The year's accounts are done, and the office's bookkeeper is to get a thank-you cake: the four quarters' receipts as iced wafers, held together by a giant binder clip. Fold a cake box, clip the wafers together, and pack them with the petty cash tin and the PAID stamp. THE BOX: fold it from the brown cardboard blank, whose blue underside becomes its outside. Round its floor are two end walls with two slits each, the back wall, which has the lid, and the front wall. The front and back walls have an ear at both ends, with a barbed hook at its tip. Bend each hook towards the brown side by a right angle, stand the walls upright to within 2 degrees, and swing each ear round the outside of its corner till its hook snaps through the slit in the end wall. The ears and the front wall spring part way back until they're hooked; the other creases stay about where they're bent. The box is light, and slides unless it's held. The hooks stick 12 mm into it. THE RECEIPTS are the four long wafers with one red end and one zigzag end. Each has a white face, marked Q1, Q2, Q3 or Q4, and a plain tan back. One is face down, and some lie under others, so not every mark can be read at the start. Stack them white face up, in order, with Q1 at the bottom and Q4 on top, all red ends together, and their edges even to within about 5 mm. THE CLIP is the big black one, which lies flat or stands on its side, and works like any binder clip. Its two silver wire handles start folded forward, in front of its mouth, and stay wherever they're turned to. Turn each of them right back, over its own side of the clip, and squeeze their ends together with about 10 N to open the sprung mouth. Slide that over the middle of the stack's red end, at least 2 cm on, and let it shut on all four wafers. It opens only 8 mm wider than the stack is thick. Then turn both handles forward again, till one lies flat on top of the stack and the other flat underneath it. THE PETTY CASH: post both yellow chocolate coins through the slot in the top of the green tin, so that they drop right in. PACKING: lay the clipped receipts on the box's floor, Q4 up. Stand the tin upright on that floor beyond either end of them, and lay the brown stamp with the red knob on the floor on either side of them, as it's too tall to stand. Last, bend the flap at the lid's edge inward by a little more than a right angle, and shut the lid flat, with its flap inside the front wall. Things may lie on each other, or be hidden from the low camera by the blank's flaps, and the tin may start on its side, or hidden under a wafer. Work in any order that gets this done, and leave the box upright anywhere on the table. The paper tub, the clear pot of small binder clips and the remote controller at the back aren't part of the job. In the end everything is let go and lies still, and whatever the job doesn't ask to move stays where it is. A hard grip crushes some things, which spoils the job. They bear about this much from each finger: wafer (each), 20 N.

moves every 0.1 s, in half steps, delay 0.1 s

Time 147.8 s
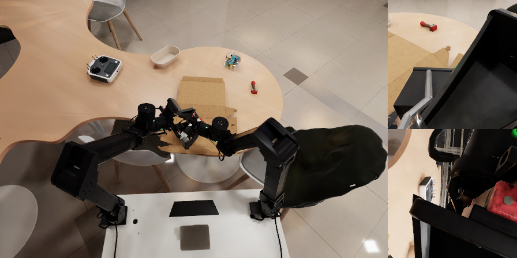C558 R483675374408500540500400500087 L494676377582532547550500413056

R500500496498500500491
R498502496498498500491
R498502496498498498482
R500506496498498498482
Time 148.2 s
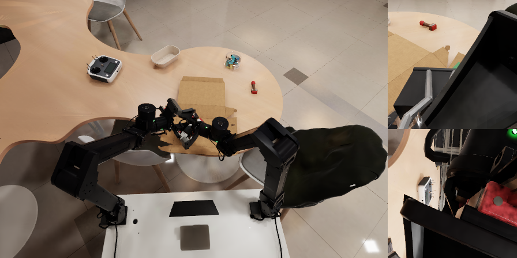C558 R483674374408499540501400499074 L494676376582533547550499413056

R500508498498500498482 L500496502
R500512498496500498488 L502494502
R500510500496500498490 L502494502
R502510500496500498493 L500492504
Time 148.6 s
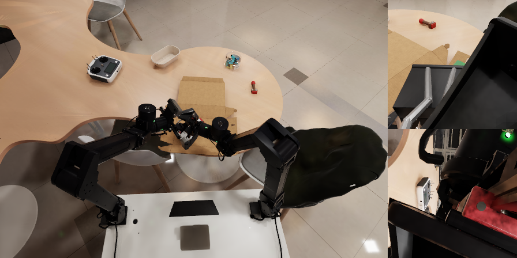C558 R482674373408499540501400498062 L494677376582533547550499413056

R502510500496500498494 L500492504
R500508500496500498494 L500494502
R500508500496500498504 L502494502
R500508500 L502494502
R500506500 L500492502
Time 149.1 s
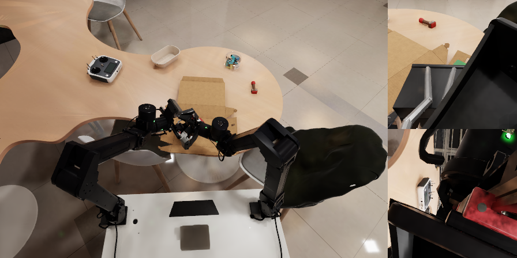C558 R482674373408499540500400499062 L494677376582534547550499413056

R500506500 L500492502
R500506500 L502492502
R500504500 L502492502
R500504500 L500492502
R500504500 L500492502
R500504500 L502494502
R500504500 L502494502
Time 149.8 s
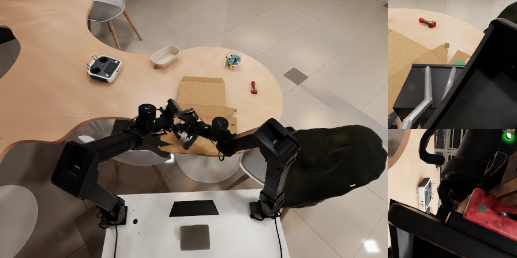C558 R482674373408499540500400499062 L494677376582533547550499414056

L500494502
L500494502
L500496502
L502496500
L502496500
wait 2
L500498500500500500515
L500498500500500500515
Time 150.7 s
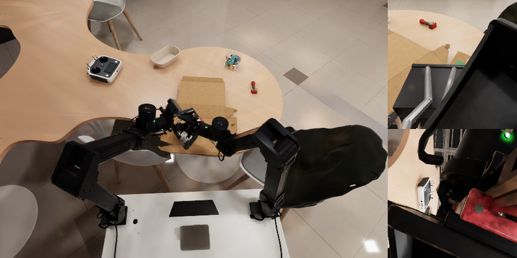C558 R482676373408502540499400503061 L495675377582531547549501413060

R500490500506500502500 L498510498494498502510
R500482502510500503500 L501516492488500501500
R500482502512500503500 L499516492488500501500
R500482502512500503500 L499516492488500501500
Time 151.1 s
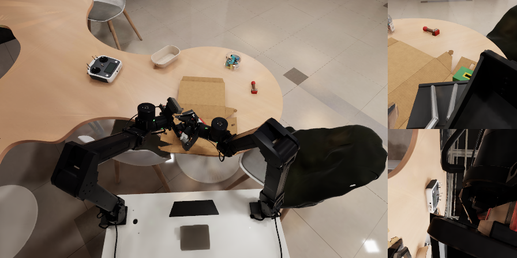C558 R482677373408503539498400504061 L494674378582530549550504414070

R500484502510500503500 L500516494490500501500
R498486502506500502500 L475506480492500501500
R498486502 L450494466494500504500
R500488502 L437490457496502504500
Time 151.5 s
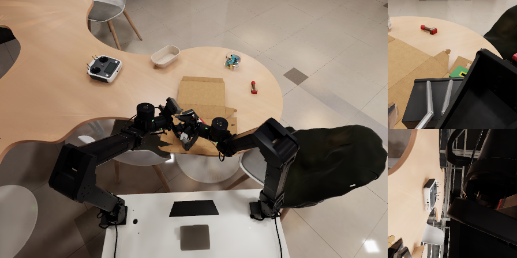C558 R482676373408502539498400501061 L491672374583530548550502413070

R500492500 L433496459494500504500
R500494500 L456510473494500506500
R512488529502512504490 L483526485492500505500
R524484556504522504490 L494536494489498507500
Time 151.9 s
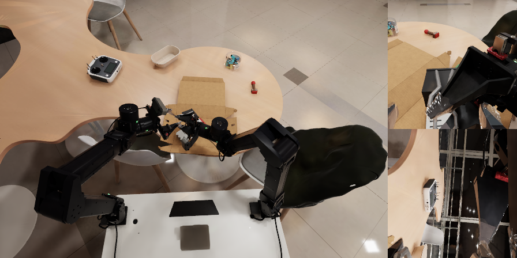C558 R483676374408502540498400501059 L483667370583529548550502413070

R529482566502526504482 L496532494492498505500
R528482564502524504482 L506560502485496515509
R526484562500522502482 L513586511480492523509
R517490539500514502482 L507570511485492519505
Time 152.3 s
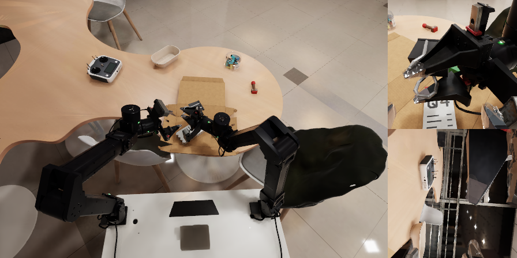C558 R488674386416501554499400500042 L485674370581536547551499414078

R507492517500506502482 L498534506493494512500
R500494504500502502491 L496514502498498506500
R498492502502500502491 L496514502
R496492500502500502491 L496516500
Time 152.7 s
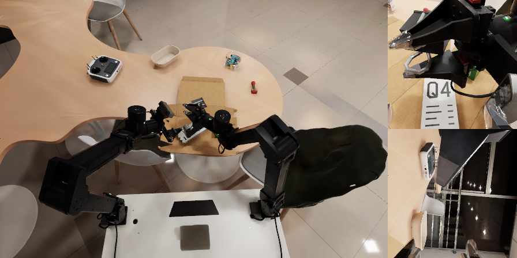C558 R490674389418502557499400501042 L485676371579539548552500414079

R496492500 L496516500
R498492500 L496514500
R500494500 L496510500
R500494500 L498506500
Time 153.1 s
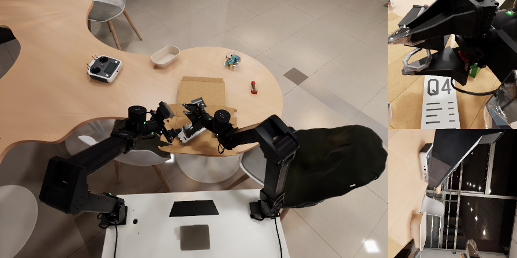C558 R489674389418501557499400500042 L485677371578541547552499415079

R500496500 L500504498
hold
hold
hold
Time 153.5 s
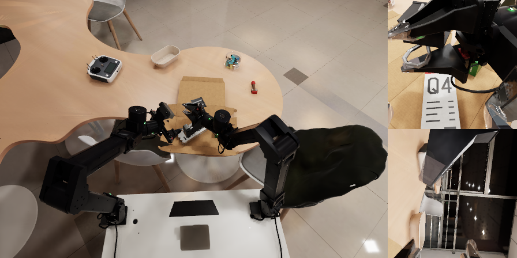C558 R489673389418501557499400500042 L485678371578541547552499415079

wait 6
R512496529500510500490
R524490556500520502490
R533494571498526500490
R537500577496530500490 L504498496
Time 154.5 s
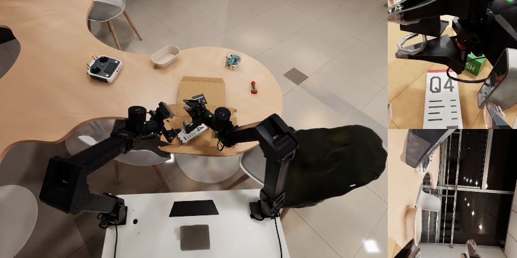C558 R492671396423498564501400498042 L484678371577542548553500415078

R535502575496528498490
R531504568496526498490
R533502569496526498490
R535502573496526500490
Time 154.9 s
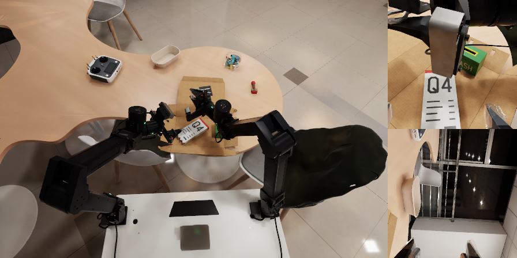C558 R499669410436498576501400499042 L485678371578542547552499415078

R533502571496526500490
R533502571496526498490
R535502573496528498490
R533502569496526498490
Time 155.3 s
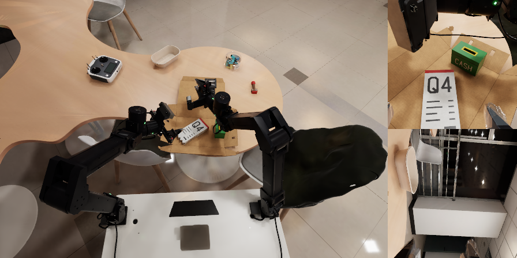C558 R505667423449498586501400498042 L485678371578542547552499415078

R521506542475514538490
R511510517456504579490
R502508502449498599490 L507528509495496508500
R500508502449496601490 L517556515489494515500
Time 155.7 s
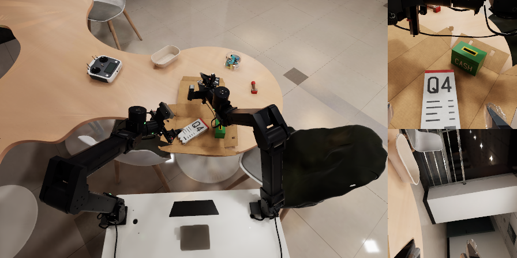C558 R508667428456498590537409517042 L485679371577543547552499415078

R500508500461496575490 L513556517489492517500
R500506500463496572490 L511554519491490517509
R500506502463498572490 L513552519491490517509
R500506502463498568490 L511554517491492517505
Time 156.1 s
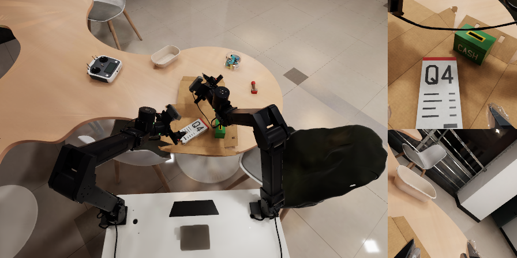C558 R508668428457498590574443535042 L489690374570554546555498417087

R500506502475498542490 L503532512495494512500
R500506500479498535490 L503528512495494510500
R500504500481498535490 L505526510495494510500
R502504500481498535490 L503530508495494510500
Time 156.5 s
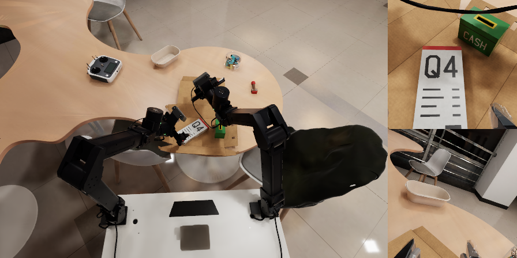C558 R507668429457500590586470541042 L491696375566560545557499418087

R502502500484500529490 L501524508495494508500
R502502500488500523490 L499520508495496508500
R500502500488500521490 L501518508498496506500
R500502500489498519490 L500520506498496506500
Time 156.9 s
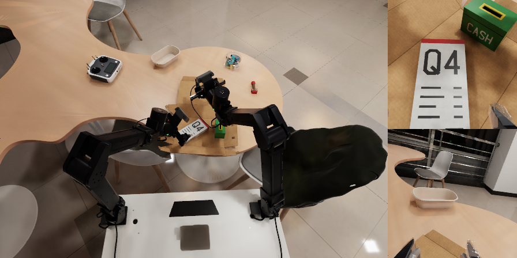C558 R507668429457500590590488543042 L492699376563564544558499419087

R500502500489498519490 L502520506498496506500
R500502500491498517490 L501514508498496506500
R502502500474498550490 L500508506500496504500
R502502502458498585490 L496506504
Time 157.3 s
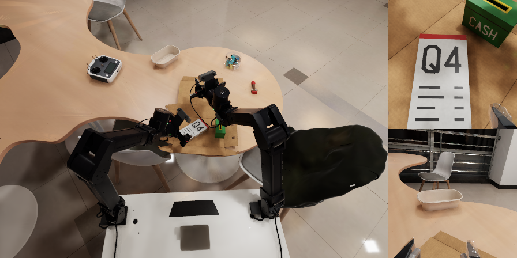C558 R507668428457500590590508543042 L493702377561566544559500419087

R502502502446498606490 L496504504
R502502500444498612490 L496504502
R502502500444496612490 L496504502
R500502500444496612490 L496504502
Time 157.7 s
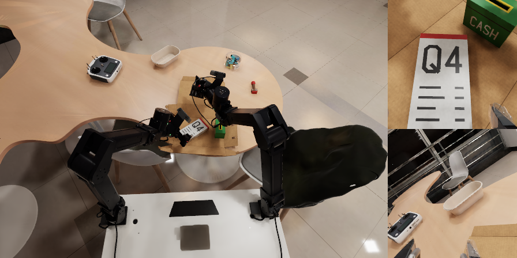C558 R507669428457500590561574529042 L492702377560566544559500419087

R502502500444496614490 L496502502
R502502502444496614490
R502502500465498574490
R502504500484500533490
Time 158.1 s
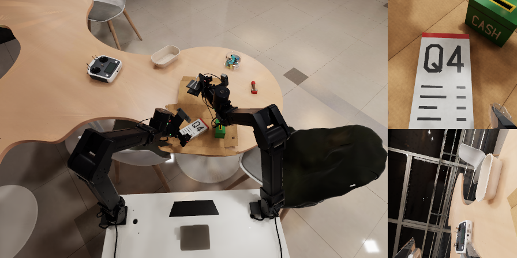C558 R507668428457501590503600501042 L492702377560566545560500420087

R500504500495500508490
R500506500
R500506500
R500506500
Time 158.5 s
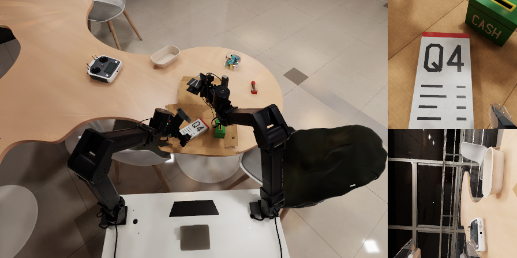C558 R507668428457500590499600499042 L492702377560567545560500420087

R500506500
R500506500
R500504500
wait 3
L512518507
L521534514
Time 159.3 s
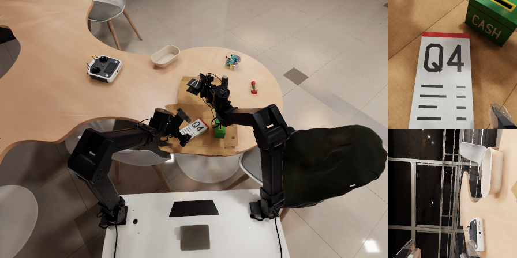C558 R507668428457501590499600499042 L492703378560566545560500420087

L527544518
L530538522
L523540518
L515544511
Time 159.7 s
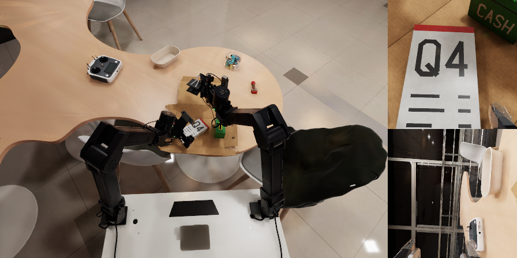C558 R507668428457501590499600499042 L497713380559567544560500420087

L508526507
L506508502
hold
hold
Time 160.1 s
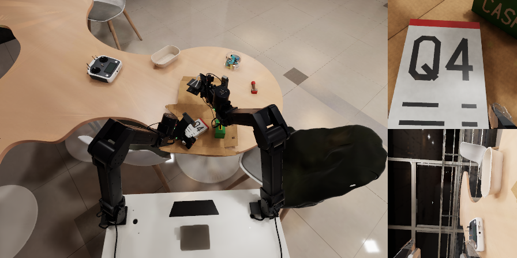C558 R507668428457501590499600499042 L498715381560566545560500420087

L500504498498502502493
L500504498498502502493
L500504498498500502486
L500502498500500502486
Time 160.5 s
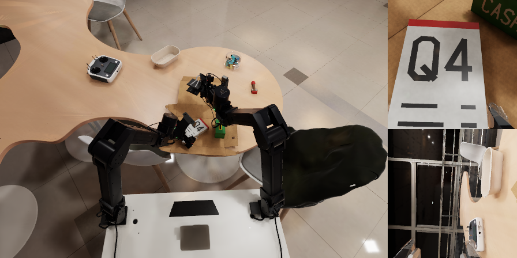C558 R507668428457501590499600499042 L498715381560566544560499420076

L498502500500500502486
L498502500498500500486
L498502500498500500493
L498502500500500500493
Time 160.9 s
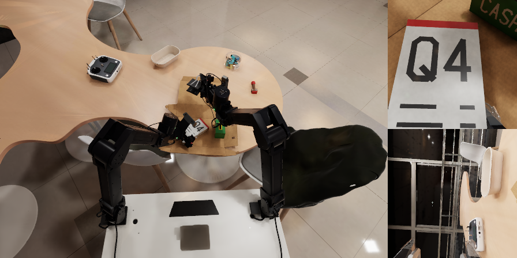C558 R507668428457501590499600499042 L498715381560567544560499420070

L490472495500496500493
L481442491500490500490
L475416490500480500490
L480404499504472496490
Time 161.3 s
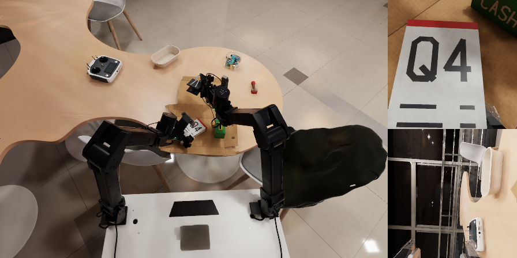C558 R507668428457501590499600499042 L494709379555569547564500423070

L482406503504468494490
L482406505502466494490
L483402513502466494490
L485398515504464494490
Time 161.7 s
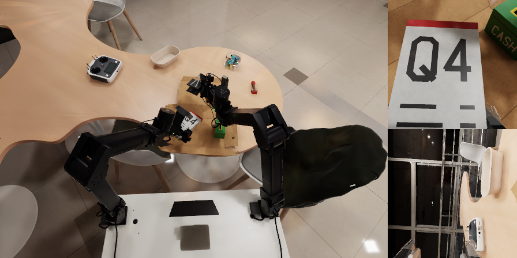C558 R507668428457501590499600499042 L490694379545569556578500437070

L485402517504466494490
L483402517504470494490
L483402519504480494490
L485402517504490494490
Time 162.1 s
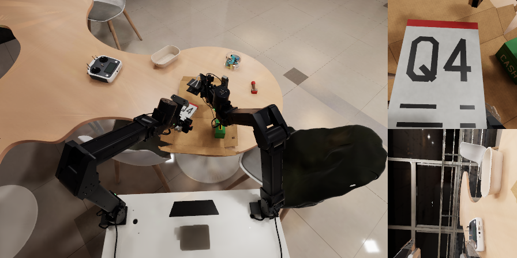C558 R507668428457501590499600499042 L487679381534569563587501451070

L493432512504498494490
L498462506504500494490
L504482504
L506480506506500494490
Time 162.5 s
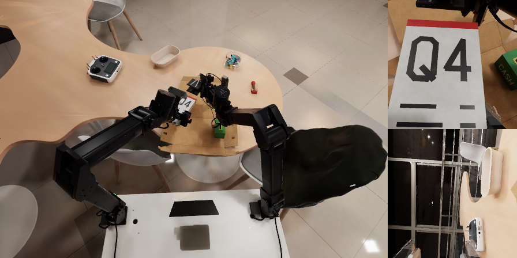C558 R507668428457501590499600499042 L486673381534570563588501452070

L505478508506500494490
L505478508506500494490
L506480506506500494490
L504484504504498496490
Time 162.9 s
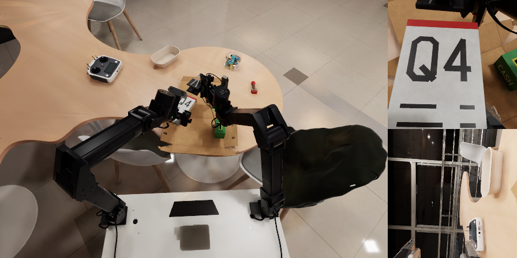C558 R507668428457501590499600499042 L487671382535568564588500452070

L502490502
L500496502
hold
hold
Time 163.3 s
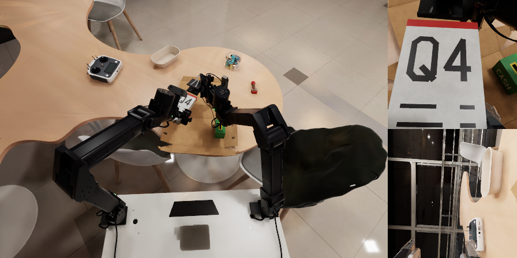C558 R507668428457501590499600499042 L487670382535567565588500452070

R498504494
R495506488498498500490
R493504483
R495494488
R497488488
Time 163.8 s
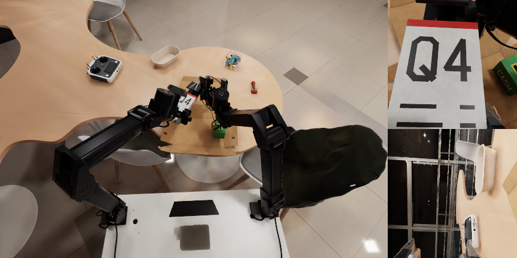C558 R506672426456504590501600496042 L487670382535567565588500453070

R495488488
R493490483
R495490486504498504490
R499486492
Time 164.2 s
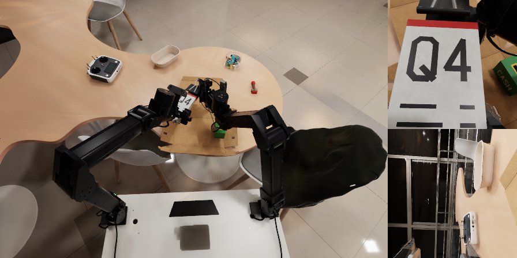C558 R505673424455504589501600496042 L486670382535567565588500453070

R500482496
R500482498
R500484498
R500484498
R500484498
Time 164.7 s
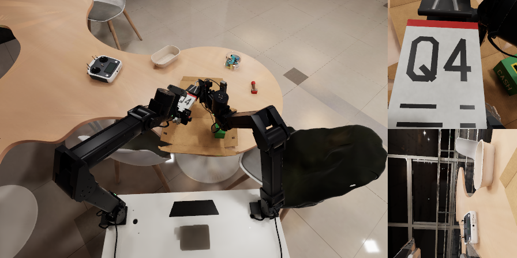C558 R505672424455503589500600497042 L486670382535567565588500453070

R500488498
R500494500
hold
hold
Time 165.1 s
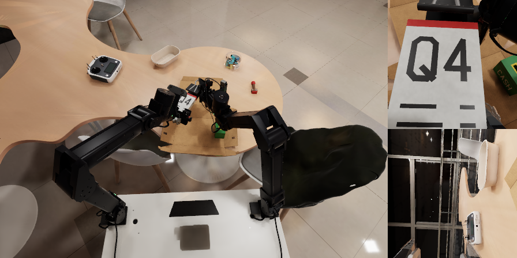C558 R506671424455502589499600498042 L486670382535567565588500453070

hold
R498496500
R496492500
R496494500
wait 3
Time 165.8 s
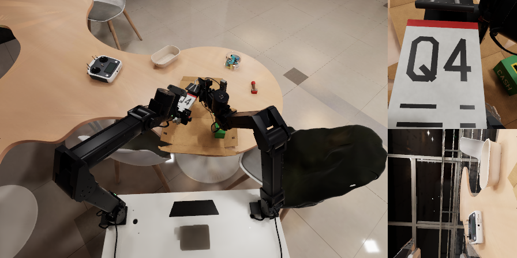C558 R505670423455501589499600498042 L486670382535567565588500453070

R495502492
R489502481
R486502473
R486502473
R488500473
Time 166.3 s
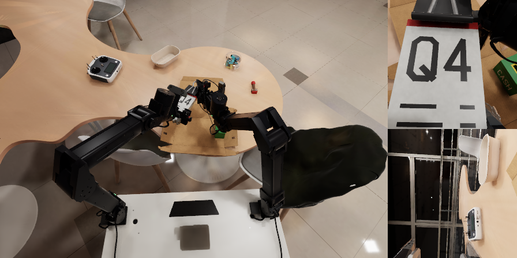C558 R502670419454502589499600497042 L486670382535567565588500453070

R488498473
R488498473
R488500473
R495500484
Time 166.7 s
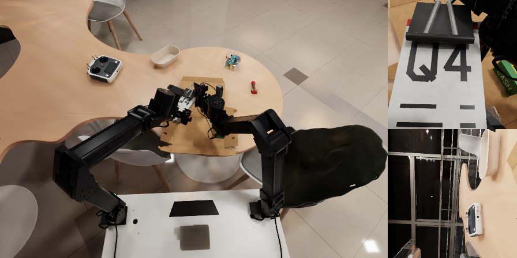C558 R499670414454502589499600497042 L486670382535567565588500453070

R500500494
hold
hold
hold
hold
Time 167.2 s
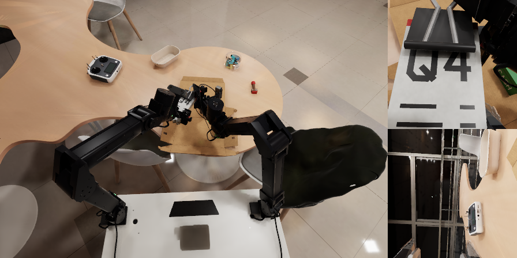C558 R499670413455502589499600498042 L486670382535568565588500453070

hold
hold
hold
R500502500500500500514
hold
